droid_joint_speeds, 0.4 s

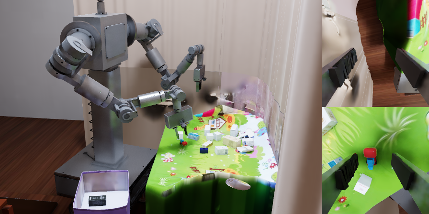R joints 135 -103 -105 -47 -1 87 80, 441 5 82, 13 15 -98, -67 -72 -20, 51. L joints 57 73 -87 -107 -13 141 -21, 407 534 218, 0 0 -100, 0 -100 0, 59. Camera 943 -1737 923, -32 88 -34, 94 34 0

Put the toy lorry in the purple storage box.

[0.05, -0.02, -0.09, 0.11, 0.08, -0.09, -0.09, 0.47, 0.00, 0.00, 0.00, 0.00, 0.00, 0.00, 0.00, 0.40]
